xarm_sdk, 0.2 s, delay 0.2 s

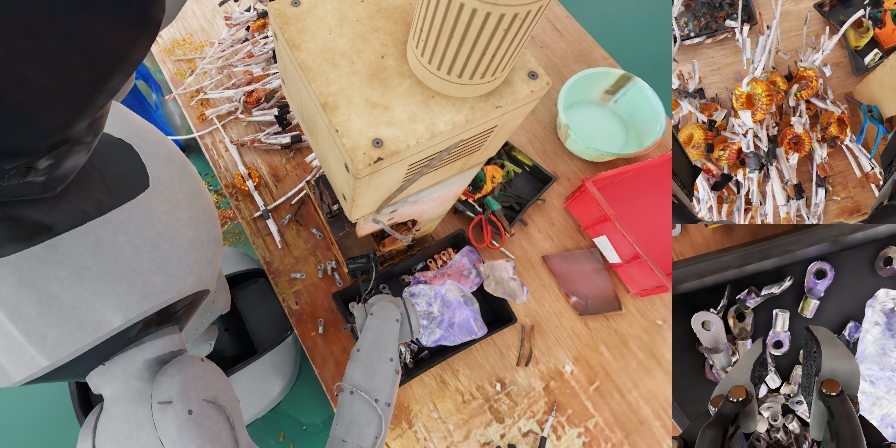R 328 -201 54, 16 22 -96, 96 -27 10, 22. L 461 347 411, 81 -22 -55, -26 -96 0, 121. Camera 180 -269 996, 16 29 -94, 88 -48 0
right.set_servo_cartesian([327.9, -201.0, 54.2, 174.2, -14.9, 75.6])
right.set_gripper_position(155)
left.set_servo_cartesian([461.1, 347.3, 410.9, -179.5, -56.7, -15.8])
left.set_gripper_position(850)

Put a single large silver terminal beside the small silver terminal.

right.set_servo_cartesian([328.2, -198.9, 19.7, 174.4, -14.8, 75.5])
right.set_gripper_position(158)
